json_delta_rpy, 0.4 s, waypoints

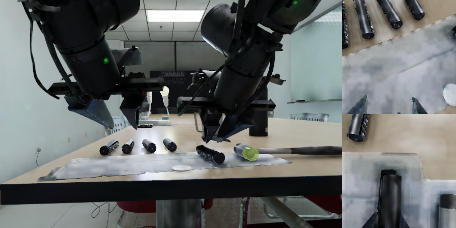R 367 -87 47, 63 19 -76, 23 -97 -5, 18. L 317 77 75, 68 -16 -71, -22 -98 0, 40. Camera -46 -13 97, 100 2 -2, 2 -100 -1

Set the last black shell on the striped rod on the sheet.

{"right": {"position": {"x": 4.9, "y": 6.2, "z": -7.6}, "rotation": {"roll": 0.5, "pitch": -0.6, "yaw": -0.1}, "grip": 0.00}, "left": {"position": {"x": -0.1, "y": 0.1, "z": -0.3}, "rotation": {"roll": 0.0, "pitch": -0.1, "yaw": 0.0}}}
